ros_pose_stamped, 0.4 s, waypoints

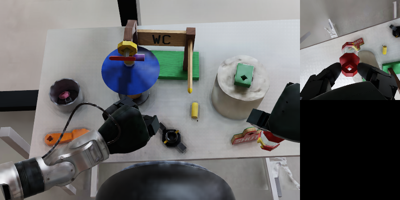R 227 -204 201, 25 -7 -97, 28 96 0, 28, tips -14 68 131, -15 104 129, -50 44 61. L 285 71 95, 51 6 -86, 16 -99 2, 29, tips 27 67 121, 30 103 127, 53 42 46. Camera -8 5 766, 46 3 -89, 1 -100 -3
right_pose: {position: {x: 0.2267, y: -0.2039, z: 0.2007}, orientation: {x: 0.141, y: 0.981, z: -0.018, w: 0.129}}
right_gripper: {position: 0.0281}
right_thumb: {thumb_x: -0.0142, thumb_y: 0.0677, thumb_z: 0.1313}
right_index: {index_x: -0.0148, index_y: 0.1043, index_z: 0.1287}
right_middle: {middle_x: -0.0500, middle_y: 0.0439, middle_z: 0.0613}
left_pose: {position: {x: 0.2853, y: 0.0714, z: 0.0954}, orientation: {x: -0.960, y: -0.080, z: -0.267, w: 0.011}}
left_gripper: {position: 0.0285}
left_thumb: {thumb_x: 0.0271, thumb_y: 0.0675, thumb_z: 0.1213}
left_index: {index_x: 0.0305, index_y: 0.1029, index_z: 0.1266}
left_middle: {middle_x: 0.0528, middle_y: 0.0415, middle_z: 0.0461}

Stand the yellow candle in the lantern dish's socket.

right_pose: {position: {x: 0.2268, y: -0.2041, z: 0.2005}, orientation: {x: 0.141, y: 0.981, z: -0.019, w: 0.129}}
right_gripper: {position: 0.0000}
right_thumb: {thumb_x: -0.0142, thumb_y: 0.0681, thumb_z: 0.1310}
right_index: {index_x: -0.0149, index_y: 0.1046, index_z: 0.1288}
left_pose: {position: {x: 0.3070, y: -0.0658, z: 0.0424}, orientation: {x: -0.958, y: 0.041, z: -0.284, w: -0.007}}
left_gripper: {position: 0.0353}
left_index: {index_x: 0.0305, index_y: 0.1031, index_z: 0.1267}
